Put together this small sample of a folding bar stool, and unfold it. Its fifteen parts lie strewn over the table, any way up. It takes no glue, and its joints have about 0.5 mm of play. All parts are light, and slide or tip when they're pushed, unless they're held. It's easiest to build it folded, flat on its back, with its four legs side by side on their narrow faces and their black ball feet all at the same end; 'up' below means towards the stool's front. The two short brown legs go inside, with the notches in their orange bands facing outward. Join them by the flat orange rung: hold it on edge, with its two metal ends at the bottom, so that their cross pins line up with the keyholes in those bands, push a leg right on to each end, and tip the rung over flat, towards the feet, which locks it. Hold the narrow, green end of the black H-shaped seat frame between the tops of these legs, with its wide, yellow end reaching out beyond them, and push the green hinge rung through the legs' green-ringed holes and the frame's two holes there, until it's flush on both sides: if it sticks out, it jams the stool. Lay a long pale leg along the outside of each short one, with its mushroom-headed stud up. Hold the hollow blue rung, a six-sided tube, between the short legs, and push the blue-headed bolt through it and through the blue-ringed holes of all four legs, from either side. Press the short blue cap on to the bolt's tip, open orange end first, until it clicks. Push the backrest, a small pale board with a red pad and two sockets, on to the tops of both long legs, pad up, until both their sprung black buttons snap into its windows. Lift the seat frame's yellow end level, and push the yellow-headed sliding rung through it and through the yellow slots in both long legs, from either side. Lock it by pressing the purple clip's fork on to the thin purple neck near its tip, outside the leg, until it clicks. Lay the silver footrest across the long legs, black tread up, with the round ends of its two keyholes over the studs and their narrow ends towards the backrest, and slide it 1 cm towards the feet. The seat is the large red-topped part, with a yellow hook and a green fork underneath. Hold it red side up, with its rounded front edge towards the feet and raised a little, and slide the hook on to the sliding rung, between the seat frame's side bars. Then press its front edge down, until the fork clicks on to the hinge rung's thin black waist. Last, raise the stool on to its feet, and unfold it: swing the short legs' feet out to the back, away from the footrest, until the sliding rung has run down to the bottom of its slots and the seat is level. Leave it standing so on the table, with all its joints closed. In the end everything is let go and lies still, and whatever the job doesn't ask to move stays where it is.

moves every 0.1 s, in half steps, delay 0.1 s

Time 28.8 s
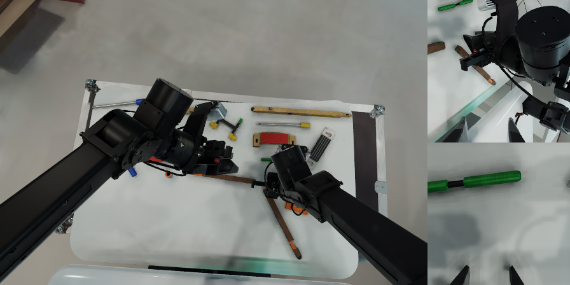C577 R544690267502599513599500486036 L508640271573565480564424488030

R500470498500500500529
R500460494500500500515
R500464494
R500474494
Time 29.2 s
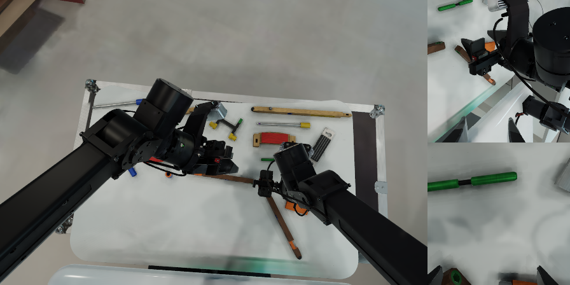C577 R544684267502599514599500486071 L508640271573565480564424488030

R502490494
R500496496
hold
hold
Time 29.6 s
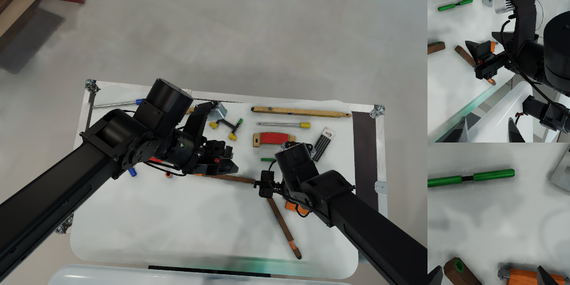C577 R544682266502599514599500487072 L508640271573565480564424488030

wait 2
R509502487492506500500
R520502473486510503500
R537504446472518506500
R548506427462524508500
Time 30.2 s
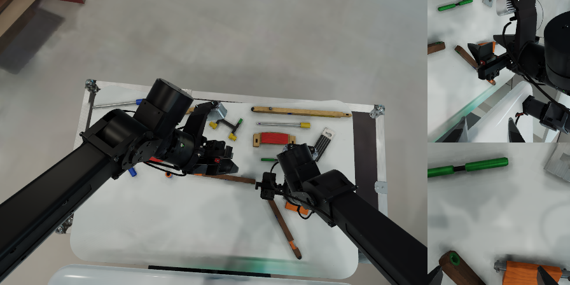C577 R546682263501600508599500483072 L508640271573565480564424488030

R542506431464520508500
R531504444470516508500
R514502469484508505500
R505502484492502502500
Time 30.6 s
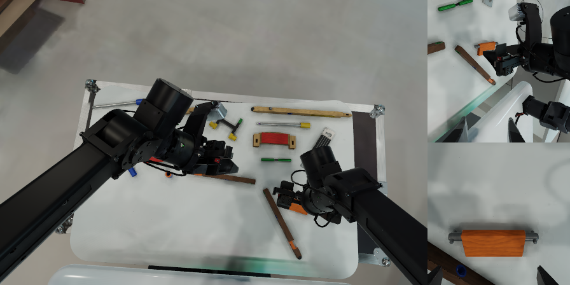C577 R553682254497599490595500470072 L508640271573565480564424488030

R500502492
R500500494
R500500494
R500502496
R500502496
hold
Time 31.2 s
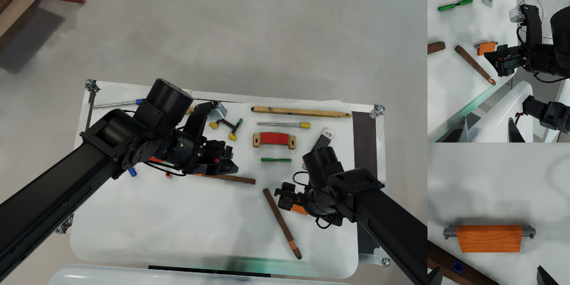C577 R554682253496599489595500470072 L508640271573565480564424488030

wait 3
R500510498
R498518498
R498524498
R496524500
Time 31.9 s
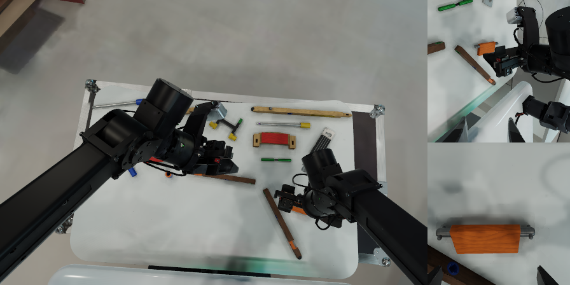C577 R554684251496599487595500470072 L508640271573565480564424488030

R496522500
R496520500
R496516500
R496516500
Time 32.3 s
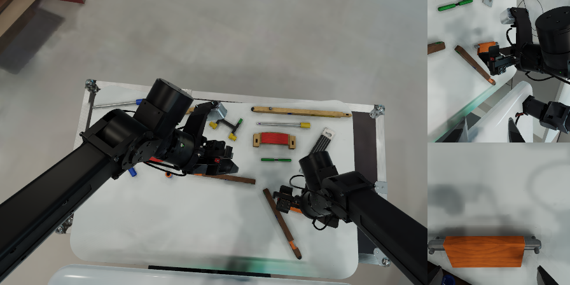C577 R553688251496599488595500470072 L508640271573565480564424488030

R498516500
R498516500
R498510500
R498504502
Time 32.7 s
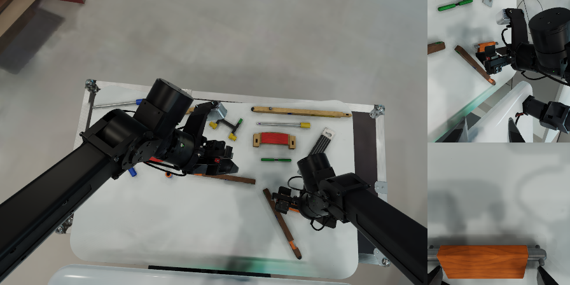C577 R553690251496599488596500470072 L508640271573565480564424488030

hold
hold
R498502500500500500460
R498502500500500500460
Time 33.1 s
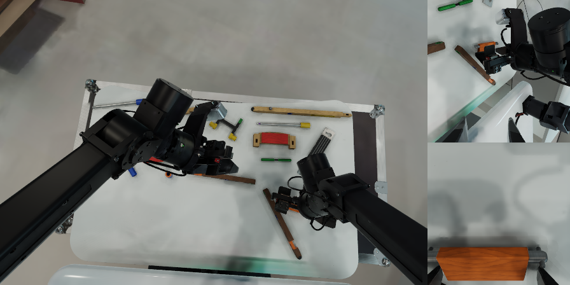C577 R553691251496599488596500471065 L508640271573565480564424488030

R498500500500500500460
R498500500500500500460
R500500500500500500460
R500500500500500500460
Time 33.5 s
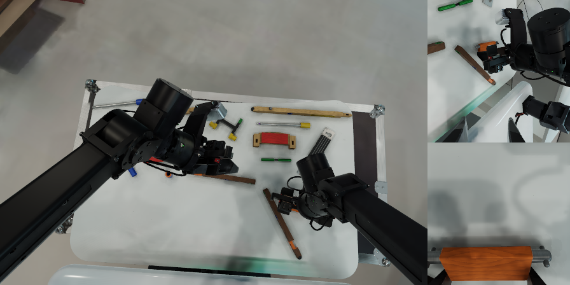C577 R553691251496599488596500470056 L508640271573565480564424488030

hold
R500492502 L503508490496490500500
R500482502 L505518482494482498500
R500470500 L508538463488460497496
R500464498 L511554455484442497500
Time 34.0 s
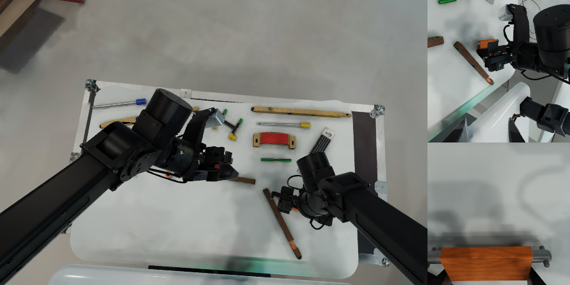C577 R553689252496599488596500470056 L508642267575564483565424495030

R486464499490508505490 L519564453480428495495
R474468500481516511490 L525564456479422491500
R444458499461530524490 L532558474485432491500
R426450495446542533490 L535546490490446493500
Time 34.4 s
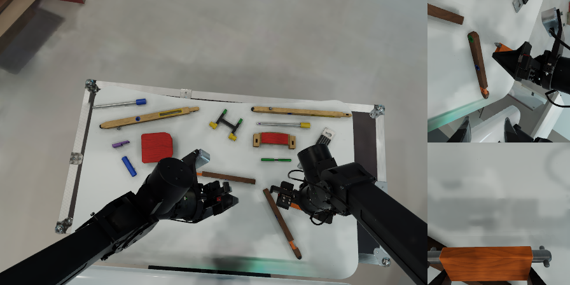C577 R549683253490598482593503464056 L511656255577564505560426529025

R408440496436550540490 L533528510496466494500
R401434492428554543490 L523522513498482496500
R403432492430552542490 L513510513500490498500
R407432494432550540490 L507502510
